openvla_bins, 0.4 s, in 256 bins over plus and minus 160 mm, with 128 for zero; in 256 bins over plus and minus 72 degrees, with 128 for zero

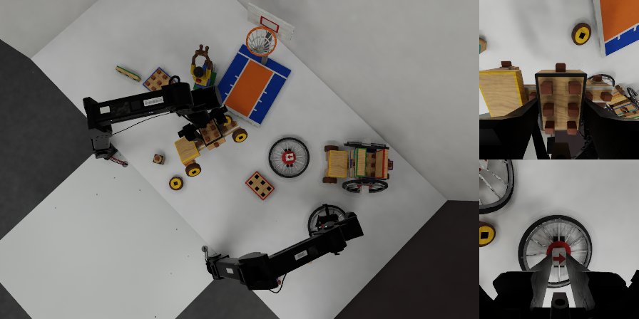R 326 241 1165, 24 5 97, 18 98 -10, 24. L -94 -85 1068, 27 42 86, 87 -49 -4, 63. Camera 1233, 0 -11 -99

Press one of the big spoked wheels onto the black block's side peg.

100 87 95 129 130 89 0 128 128 128 128 128 128 64
